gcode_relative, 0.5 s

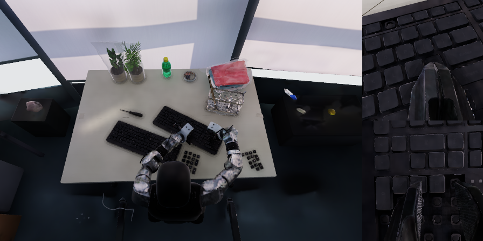R 356 -211 35, 25 46 -85, 86 -51 -3, 30. L 390 -93 22, 55 -60 -58, -74 -67 -2, 0. Camera -108 -10 1129, 46 -2 -89, -2 -100 1

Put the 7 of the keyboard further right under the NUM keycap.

T1 G91 G1 X-1.6 Y-2.0 Z-11.6 A0.1 B0.1 C0.1 S29.7
T2 G91 G1 X0.0 Y0.0 Z0.0 A-0.1 B0.0 C0.0 S0.0
